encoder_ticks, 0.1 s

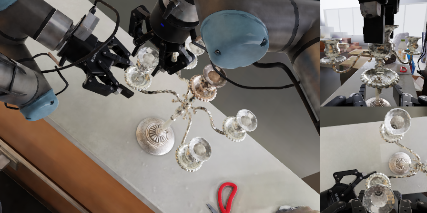R joints 109 -87 95 -98 -90 -128, 436 -130 265, 0 0 -100, -53 -85 0, 51. L joints 44 -46 103 -214 -142 -161, 436 -129 168, -16 -96 -24, -99 17 0, 51. Camera 0 -1 847, 50 -25 -83, 15 -92 36
3289,1054,3133,933,1025,586,51,2554,1526,3220,-385,433,212,51

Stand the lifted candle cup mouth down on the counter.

3289,1050,3109,959,1025,585,11,2572,1513,3235,-379,416,224,62
